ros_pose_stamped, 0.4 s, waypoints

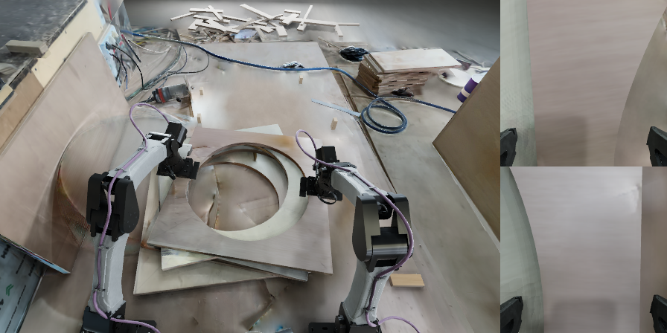R 438 -288 82, 35 -4 -94, -11 -99 0, 90. L 504 208 91, 26 -4 -97, -13 -99 0, 90. Camera -106 -36 886, 64 -1 -77, 1 -100 2
right_pose: {position: {x: 0.4380, y: -0.2881, z: 0.0822}, orientation: {x: 0.982, y: -0.056, z: 0.178, w: 0.009}}
right_gripper: {position: 0.0896}
left_pose: {position: {x: 0.5042, y: 0.2078, z: 0.0910}, orientation: {x: 0.989, y: -0.063, z: 0.132, w: 0.010}}
left_gripper: {position: 0.0896}

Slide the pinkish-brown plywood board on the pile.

right_pose: {position: {x: 0.4362, y: -0.2891, z: 0.0787}, orientation: {x: 0.983, y: -0.057, z: 0.175, w: 0.009}}
left_pose: {position: {x: 0.5024, y: 0.2077, z: 0.0839}, orientation: {x: 0.989, y: -0.068, z: 0.128, w: 0.011}}
